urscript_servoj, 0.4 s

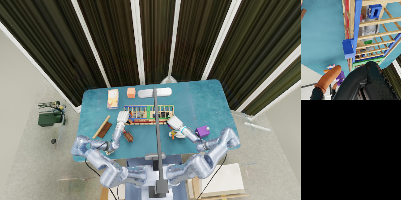R joints 36 -71 6 -108 -81 57 -36, 366 -132 140, -7 55 -83, 69 63 36, 19, tips -35 95 112, -58 112 138, -43 77 79, -57 76 66, -73 78 57. L joints -44 -72 -17 -118 35 69 40, 432 164 172, 13 -65 -74, 98 -4 21, 35, tips 14 92 122, 35 128 142, 30 84 80, 44 81 69, 59 84 56. Camera -103 22 1354, 51 -1 -86, -6 -100 -2
servoj([0.6241, -1.2367, 0.1134, -1.8907, -1.4169, 0.9945, -0.6263]) # right
rq_move(206) # right
set_thumb([-0.035, 0.095, 0.112]) # right
set_index([-0.058, 0.112, 0.138]) # right
set_middle([-0.043, 0.077, 0.079]) # right
set_ring([-0.057, 0.076, 0.066]) # right
set_little([-0.073, 0.078, 0.057]) # right
servoj([-0.7707, -1.2571, -0.2895, -2.0620, 0.6088, 1.1965, 0.6912]) # left
rq_move(166) # left
set_thumb([0.014, 0.092, 0.122]) # left
set_index([0.035, 0.128, 0.142]) # left
set_middle([0.030, 0.084, 0.080]) # left
set_ring([0.044, 0.081, 0.069]) # left
set_little([0.059, 0.084, 0.056]) # left

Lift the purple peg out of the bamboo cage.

servoj([0.5193, -1.1674, -0.0395, -1.7653, -1.8069, 1.1278, -0.6154]) # right
rq_move(255) # right
servoj([-0.7766, -1.3077, -0.2816, -2.0186, 0.6179, 1.1997, 0.6912]) # left
rq_move(169) # left
